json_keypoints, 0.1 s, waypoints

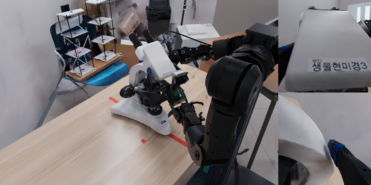R 433 -44 246, 54 84 -9, 78 -46 43, 34. L 321 -11 299, 82 -30 49, -34 -94 -1, 85. Camera -135 617 768, 53 -59 -61, -75 -66 0
{"right": {"points": [368.2, -144.6, 256.2, 412.1, -31.8, 234.0, 454.2, -56.6, 257.5]}, "left": {"points": [222.2, 24.3, 240.2, 302.8, -61.0, 298.6, 338.4, 38.2, 299.2]}}

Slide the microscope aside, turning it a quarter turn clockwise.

{"right": {"points": [341.2, -144.5, 265.6, 389.5, -33.2, 260.1, 419.0, -51.7, 275.2]}, "left": {"points": [218.5, 28.2, 251.6, 291.0, -58.1, 312.9, 330.7, 23.4, 313.6]}}
